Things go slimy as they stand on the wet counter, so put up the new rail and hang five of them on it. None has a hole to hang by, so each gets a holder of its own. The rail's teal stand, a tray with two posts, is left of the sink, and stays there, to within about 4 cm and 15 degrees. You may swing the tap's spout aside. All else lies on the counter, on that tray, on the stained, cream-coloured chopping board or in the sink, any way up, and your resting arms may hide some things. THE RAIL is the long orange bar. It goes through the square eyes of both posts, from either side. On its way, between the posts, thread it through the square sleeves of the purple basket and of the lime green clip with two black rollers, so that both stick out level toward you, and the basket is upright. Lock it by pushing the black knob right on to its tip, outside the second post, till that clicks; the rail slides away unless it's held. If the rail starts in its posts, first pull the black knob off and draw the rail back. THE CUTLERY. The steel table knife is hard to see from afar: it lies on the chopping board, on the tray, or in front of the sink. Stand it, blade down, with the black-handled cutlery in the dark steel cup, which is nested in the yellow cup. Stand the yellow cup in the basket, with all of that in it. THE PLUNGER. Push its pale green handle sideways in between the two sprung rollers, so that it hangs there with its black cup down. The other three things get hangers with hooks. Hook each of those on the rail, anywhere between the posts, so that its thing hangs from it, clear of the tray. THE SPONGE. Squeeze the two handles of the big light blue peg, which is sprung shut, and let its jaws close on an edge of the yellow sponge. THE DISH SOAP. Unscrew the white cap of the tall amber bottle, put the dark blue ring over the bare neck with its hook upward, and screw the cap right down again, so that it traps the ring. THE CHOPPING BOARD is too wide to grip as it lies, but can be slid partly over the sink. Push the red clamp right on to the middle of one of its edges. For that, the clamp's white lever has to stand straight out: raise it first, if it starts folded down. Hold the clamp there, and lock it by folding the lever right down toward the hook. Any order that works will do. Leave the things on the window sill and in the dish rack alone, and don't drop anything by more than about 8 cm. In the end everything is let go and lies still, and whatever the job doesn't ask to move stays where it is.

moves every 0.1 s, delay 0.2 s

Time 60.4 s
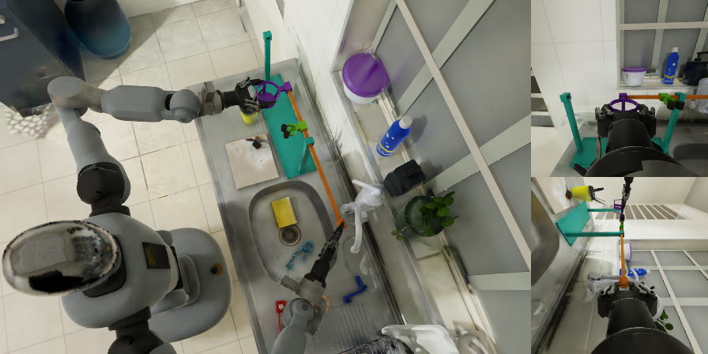C573 R555789298546500589500400500026e490734166 L505788410593523530531500405080e343765392

L502499494
L503500493
L503499493
L502499493
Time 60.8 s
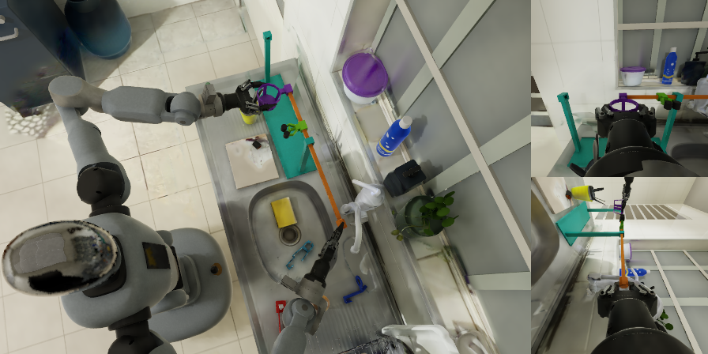C573 R555789298546500589500400500026e490734166 L506788407593524530531500405080e344765392

L502499493
L502499494
L503499493
L503500493
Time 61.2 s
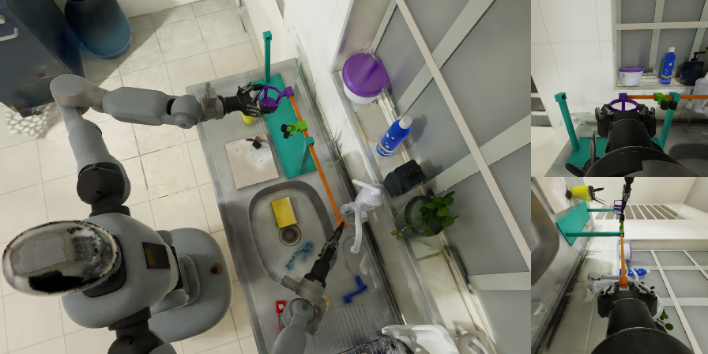C573 R555789298546500589500400500026e490734166 L506788405593524530531500405080e346764393

L502500493
L502499494
L503499493
L502499493
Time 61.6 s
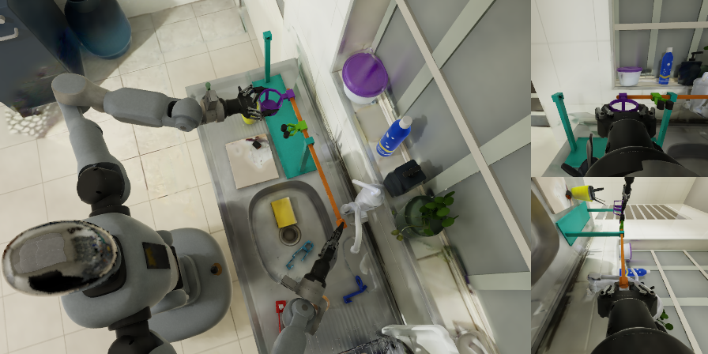C573 R555789298546500589500400500026e490734166 L507788403593524530531500405080e347764394

L502499494
L503499493
L503499493
L501499496
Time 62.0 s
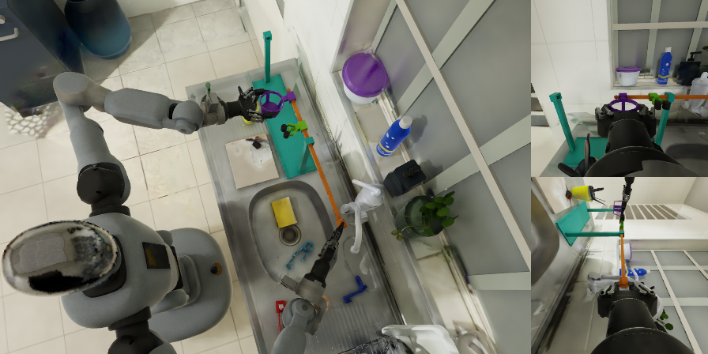C573 R555789298546500589500400500026e490734166 L508788400593524530531500405080e348763394

hold
hold
hold
hold
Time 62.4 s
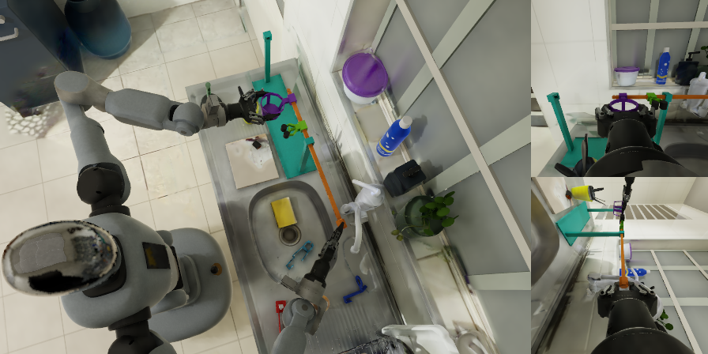C573 R555789298546500589500400500026e490734166 L508788399593524529530500405080e349763395

R496501509 L497500509
R493501518 L493500518
R490502524 L490500526
R490502525 L490500526
R488502527 L490501529
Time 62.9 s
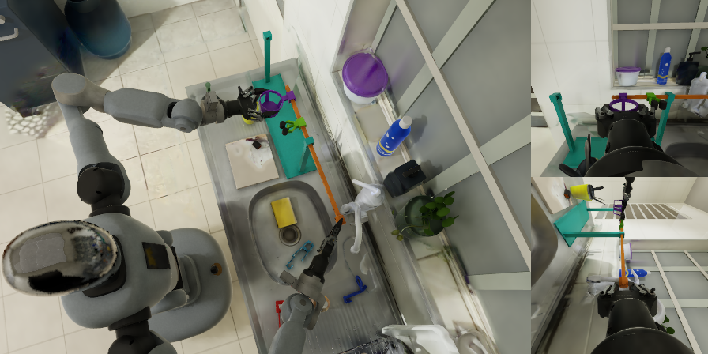C573 R554790302546500589500400500026e492734169 L507788402593523529529499404080e346764393

R487502529 L489501531
R486502532 L488501534
R486502533 L488501535
R486501534 L488501536
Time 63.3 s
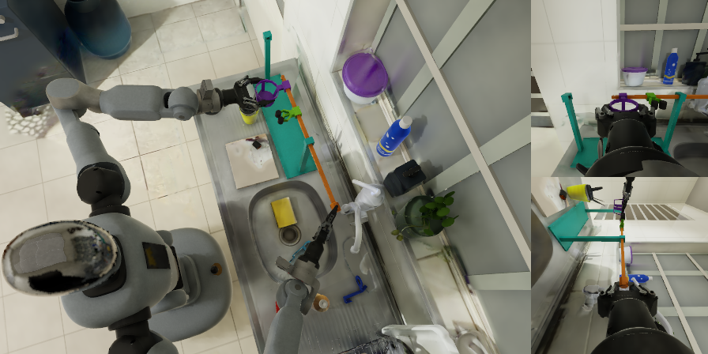C573 R551790312547500588499400500026e496735176 L503788413593523528529499404080e342766390

R486502533 L488501536
R487502533 L488501536
R487502533 L487501536
R488502530 L488501533e498507497
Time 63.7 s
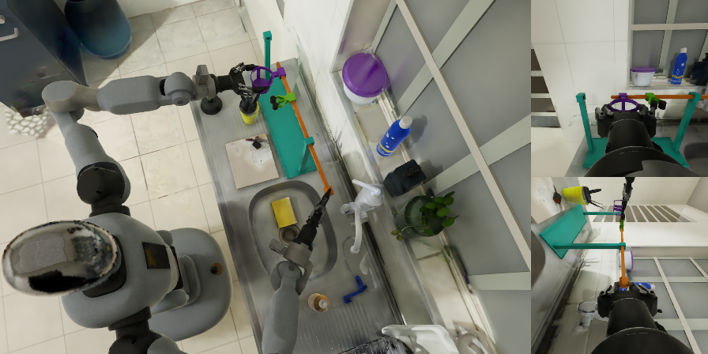C573 R547790326546499589499400500026e500736186 L499788426593523528529499404080e339768388

R490502525 L490501529e499506498
R492502521 L492501524
R495503512 L494501515
R496503509 L495500512
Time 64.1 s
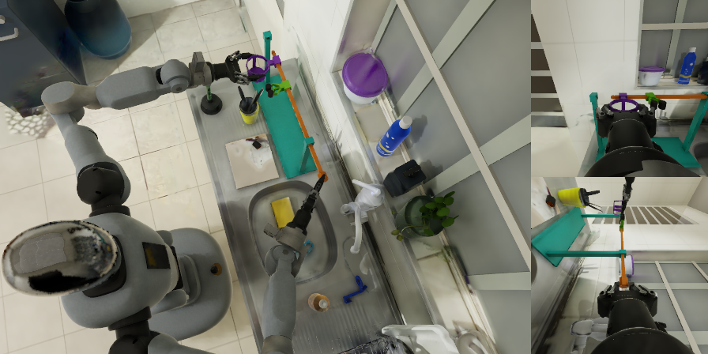C573 R543789337546499589499400500026e502737195 L496789437593523529530499404080e338770388

R496503510 L496500512
R495503511 L495500513
R496503509 L496500511
R497503508 L497500509
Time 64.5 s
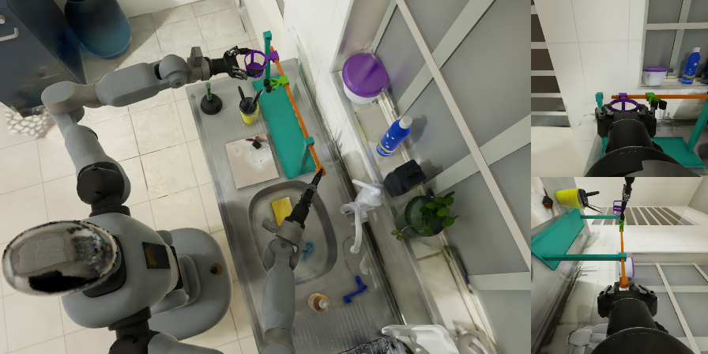C573 R541789341546499589499400500026e503738199 L494789441593523529530499405080e338770388

R497503507 L497500509
R497503507 L497500509
R497503507 L497500508
R498503504 L498500505
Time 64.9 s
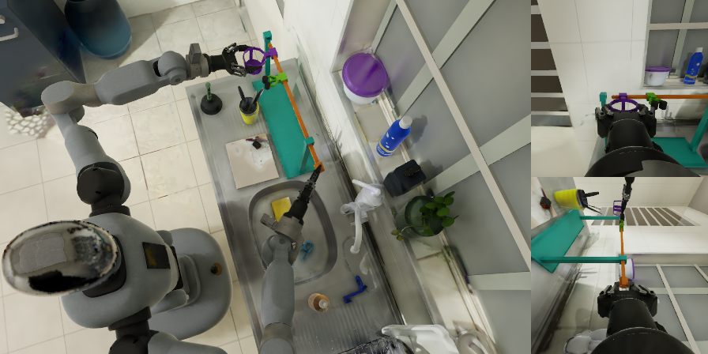C573 R540789344546499589499400500026e504739201 L493789444593523529530499405080e338770388

R499503501 L500500502
R499503500
R499503500
R499503500
R499503500
R499503500
R499502500
R498502503 L499500503
R497502506 L499501506
R497501506 L499501506
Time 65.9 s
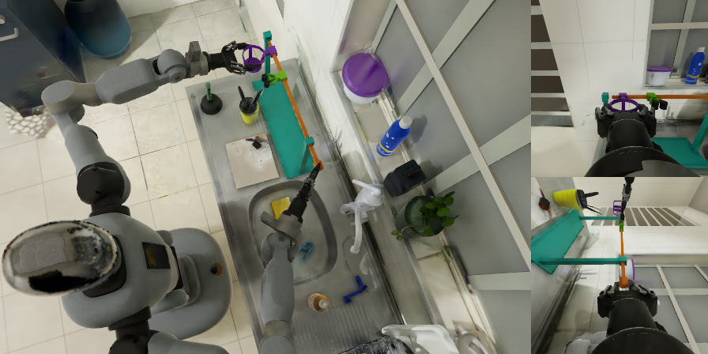C573 R540789345546499589499400499026e504739203 L493789446593523529530500405080e338769388

R497501505 L499501506
R497501506 L499501506
R497501506 L499501506
R497501506 L498501506
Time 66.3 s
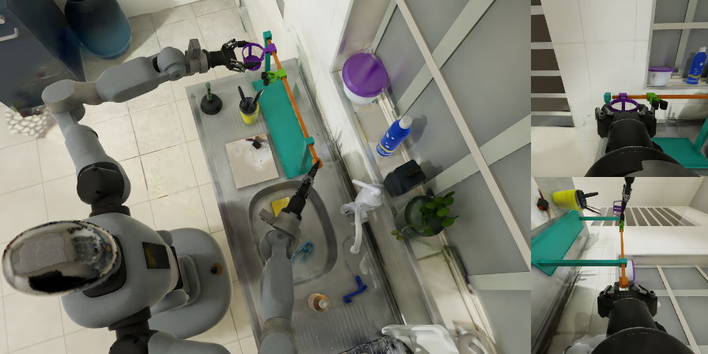C573 R539789347546499589500400500026e504739205 L492789448593523529530500405080e339769388

R497501507 L498501506
R498501506 L498500505
R498502506 L498500505
R497502507 L498500506
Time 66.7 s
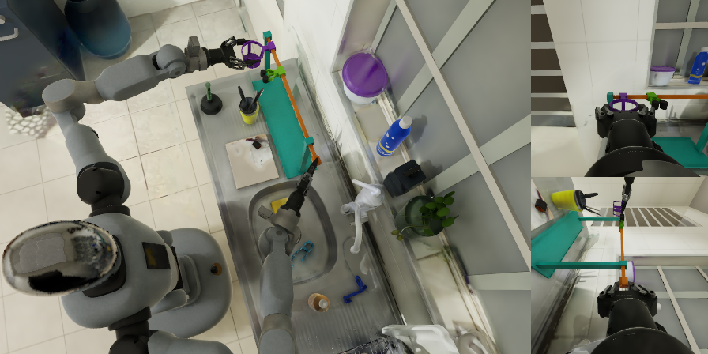C573 R538789350546500589500400500026e504740207 L492789451593523529530500405080e339769388

R497501506 L498500506
R498501503 L499500503
R499502501
hold
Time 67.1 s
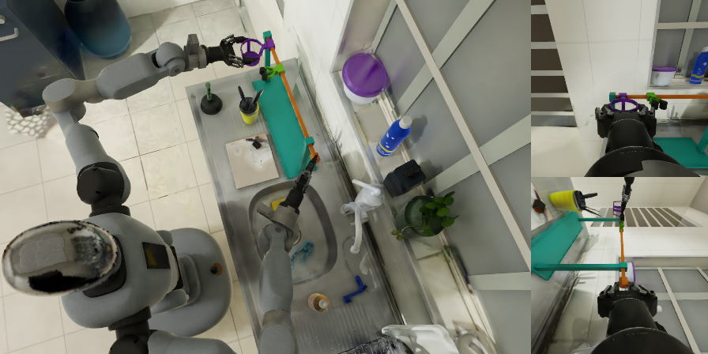C573 R538789352546499589500400500026e504740209 L491789453593523530530500405080e340769389

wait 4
L500500500501499500523
L499500500501499500523
L499501499500500500520
L498502500499500500506
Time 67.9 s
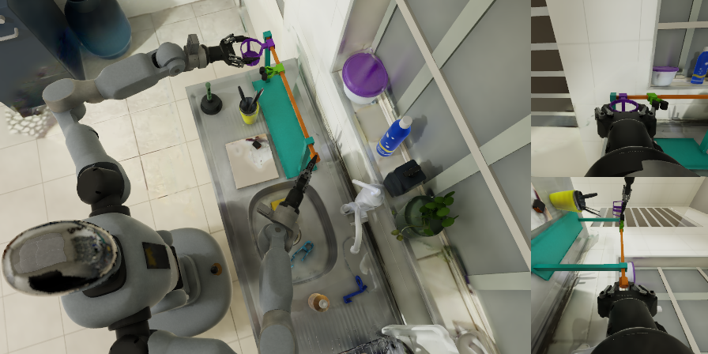C573 R538789352546499589500400500026e504740209 L491788453592523530531500405089e339769389

L486498497
L476495493
L477494492
L484494491
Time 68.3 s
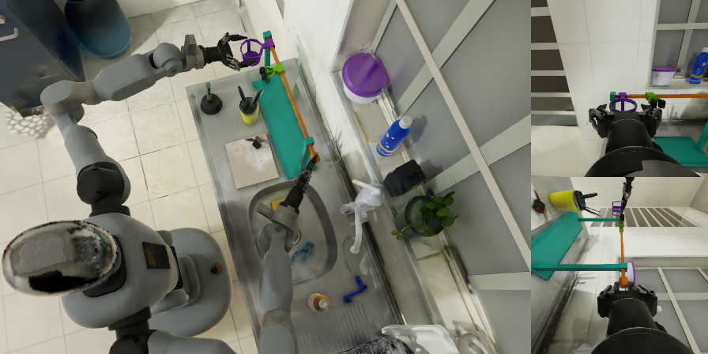C573 R538789352546499589500400500026e504740209 L487788452592523530531500405101e337770387

L486495493
L488496495
L490497496
L492498496
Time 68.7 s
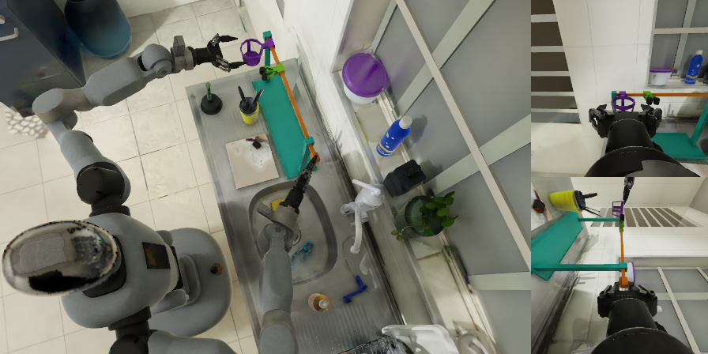C573 R538789352546499589500400500026e504740209 L480786450593523530531499405101e331773381

L493498497
L494498497
L493498497
L493499497
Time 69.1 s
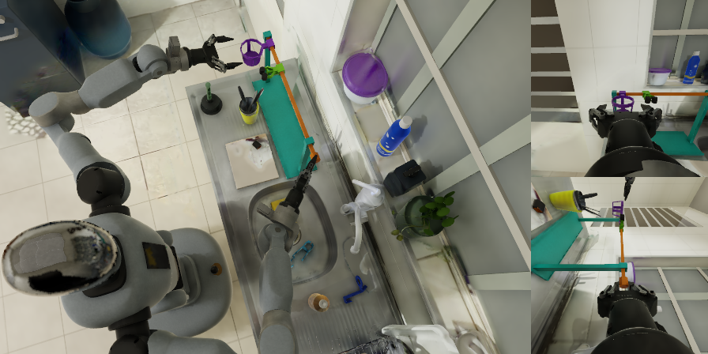C573 R538789352546499589500400500026e504740209 L477785448593523530531499405101e329773379

L496499498
hold
hold
hold
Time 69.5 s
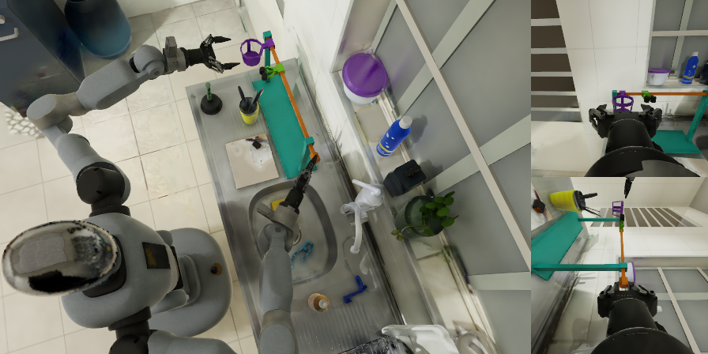C573 R538789352546499589500400500026e504740209 L475785448593523530531499405101e327774377

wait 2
R498501503
R497501506
R498501505
R498500505
R497500506
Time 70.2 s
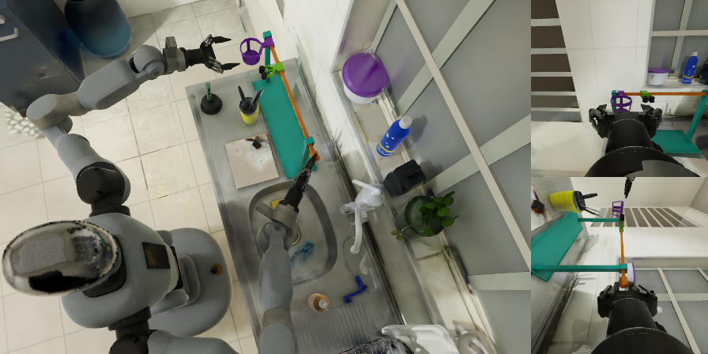C573 R537789353546500589500400500026e504740210 L475785447593523530531500405101e327774377

R497500505
R498500506
R497500507
R497500506
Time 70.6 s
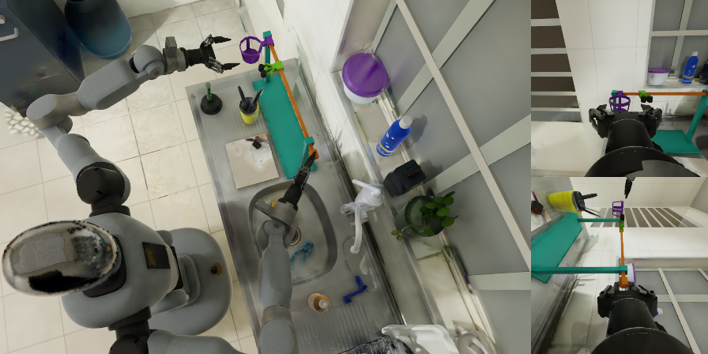C573 R537789355546500589500400500026e504741211 L475785448593523530531500405101e327774377

R497500506
R497500507e501507503
R497500506e501507502
R497500506
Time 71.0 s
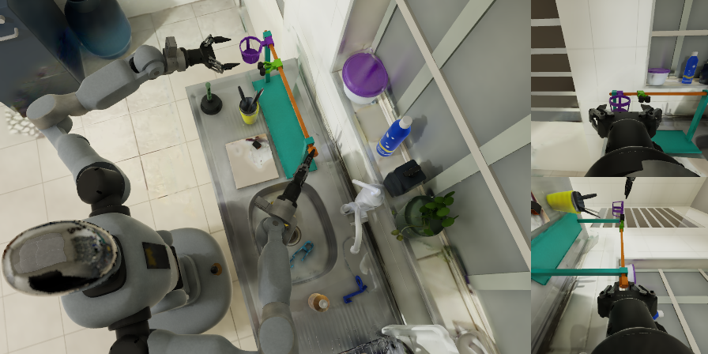C573 R536789357546500589500400500026e505741213 L475785448593523530531500405101e327774377

R497500507
R497500506
R498500503
R498500502
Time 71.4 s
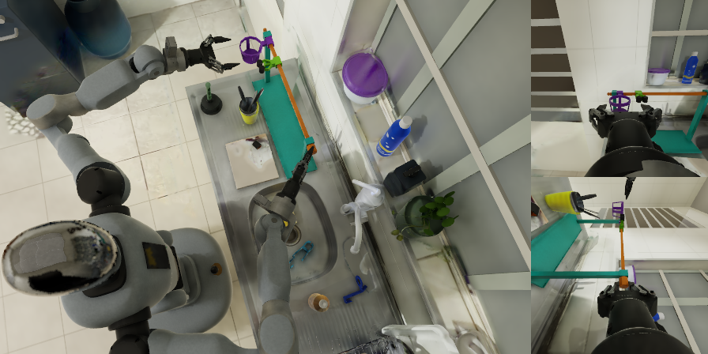C573 R535789359546500589500400500026e505743214 L475785448593523530531500405101e327774377

R498500502
R498500502
R498500502
R498500502
R498500502
R498500502
R499500502 L512513481503503501460
R500499501 L525527462505505501460
L533535450504507502460
L533532449504508502471
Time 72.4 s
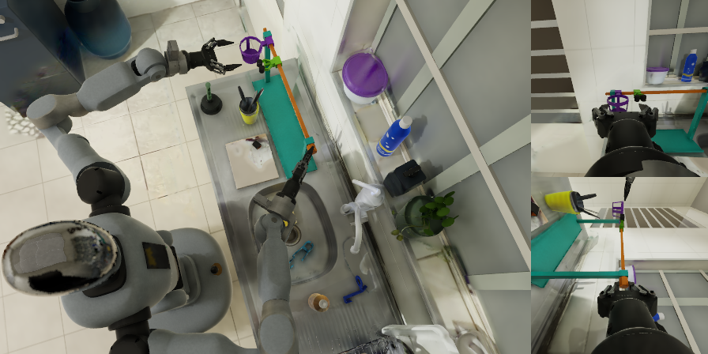C573 R535789359546500589500400500026e505743214 L477788444593523530530503405081e328774378

L532531450505508501483
L531533451505507501492
L532533450504507502500e521497518
L533532450505508502500e526495521
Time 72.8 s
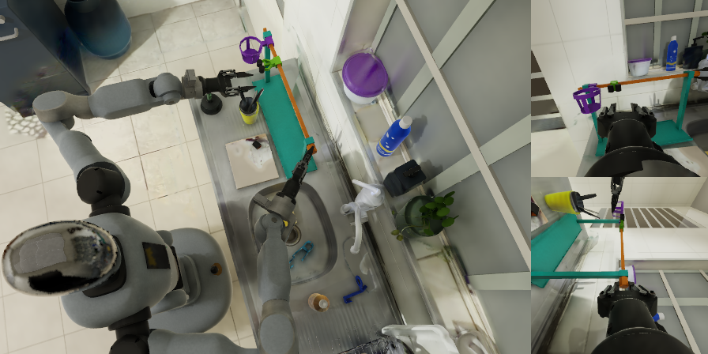C573 R535789359546500589500400500026e505743214 L490801425595522523521511403044e332771382

L534531454507508505500
L535533456509508508500
L537531457511509509500
L536534458512510510500
